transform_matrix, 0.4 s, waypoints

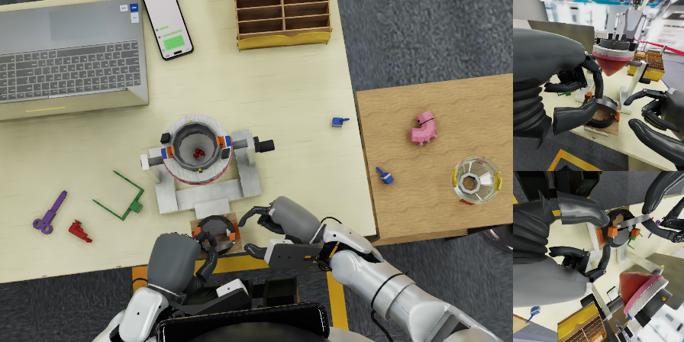R 251 -38 123, -10 94 -33, 99 10 -3, 35, tips 69 90 122, 67 124 144, 46 91 76, 21 106 83, 1 113 79. L 228 22 143, 28 -55 -79, -94 1 -34, 5, tips 58 -116 84, 55 -127 120, 32 -104 59, 13 -114 66, -8 -116 61. Camera 140 -43 1233, 20 -2 -98, -12 -99 0
right matrix: -0.004 0.995 -0.102 0.251 0.328 0.097 0.940 -0.038 0.945 -0.030 -0.327 0.123; gripper: 0.035; thumb: 0.069 0.090 0.122; index: 0.067 0.124 0.144; middle: 0.046 0.091 0.076; ring: 0.021 0.106 0.083; little: 0.001 0.113 0.079
left matrix: -0.197 -0.940 0.280 0.228 -0.838 0.013 -0.546 0.022 0.509 -0.342 -0.790 0.143; gripper: 0.005; thumb: 0.058 -0.116 0.084; index: 0.055 -0.127 0.120; middle: 0.032 -0.104 0.059; ring: 0.013 -0.114 0.066; little: -0.008 -0.116 0.061

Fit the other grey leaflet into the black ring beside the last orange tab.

right matrix: 0.000 0.993 -0.115 0.247 0.333 0.109 0.937 -0.015 0.943 -0.038 -0.331 0.115; gripper: 0.039; thumb: 0.069 0.091 0.121
left matrix: -0.202 -0.938 0.281 0.229 -0.836 0.015 -0.549 0.020 0.511 -0.346 -0.787 0.144; gripper: 0.000; thumb: 0.058 -0.116 0.085
